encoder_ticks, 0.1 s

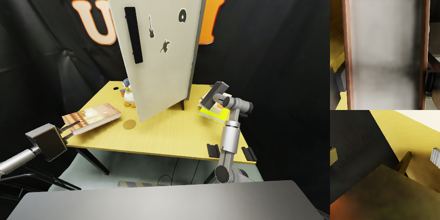R joints 138 -111 -69 -87 -20 62 107, 757 -305 166, 90 -10 -43, -30 57 -77, 91. L joints -69 -67 60 -129 -73 48 -51, 545 476 111, 90 -37 -22, 19 -14 97, 41. Torso joints 487. Base. Head -2 42. Camera 142 -3 577, 74 -2 -67, -4 -100 -1
3620,785,1263,1059,1817,2757,3266,91,1268,1286,2730,577,1218,2595,1470,41,487,0,0,2048,2026,2524

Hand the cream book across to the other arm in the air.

3650,777,1268,1103,1756,2745,3313,92,1257,1252,2758,557,1311,2587,1423,0,487,0,0,2048,2026,2525
